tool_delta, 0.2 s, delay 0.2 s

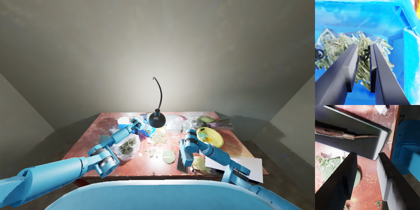R 182 696 318, 1 100 1, 1 1 -100, 24. L -105 742 663, 29 83 48, 86 0 -52, 13. Base. Camera 798, -1 55 83, 100 1 0

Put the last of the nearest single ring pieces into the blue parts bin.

R500500500500500500501 L502501499500500500516 B500500500
